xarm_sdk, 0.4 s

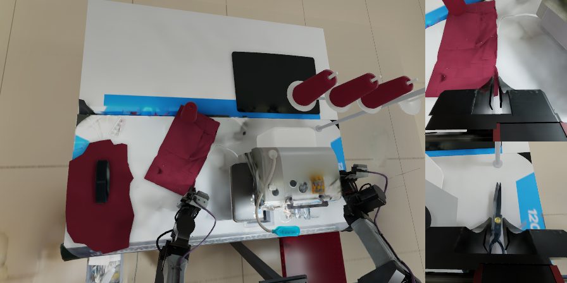R 474 -508 47, 88 -5 -47, -6 -100 0, 25. L 417 116 25, 85 -36 -40, -43 -90 -9, 9. Camera 447 202 852, 19 -20 -96, -4 -98 20
right.set_servo_cartesian([473.9, -507.5, 47.4, -179.8, -62.2, -3.7])
right.set_gripper_position(247)
left.set_servo_cartesian([416.5, 116.5, 25.2, -166.5, -66.0, -37.7])
left.set_gripper_position(89)

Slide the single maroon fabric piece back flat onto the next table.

right.set_servo_cartesian([492.9, -498.6, 4.3, -178.6, -61.8, -2.0])
right.set_gripper_position(0)
left.set_servo_cartesian([442.7, 123.3, 34.8, -162.6, -67.5, -41.4])
left.set_gripper_position(0)
